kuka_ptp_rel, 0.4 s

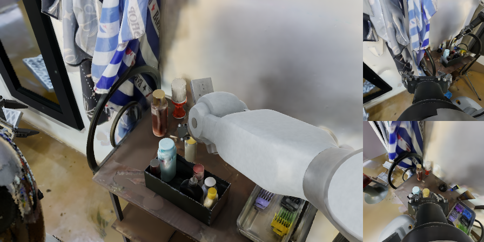R joints -114 -74 80 106 141 -25 14, 496 80 244, 38 42 -82, 74 -67 0, 29. L joints 143 -53 -114 -122 -52 34 52, 300 458 233, 75 -31 -59, -39 -92 -3, 102. Camera 17 -229 947, 54 38 -75, 58 -82 0

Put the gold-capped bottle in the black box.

R: PTP_REL {A1 2.01, A2 -1.15, A3 2.49, A4 2.75, A5 2.43, A6 0.03, A7 1.21}
R: GRIP(15.0)
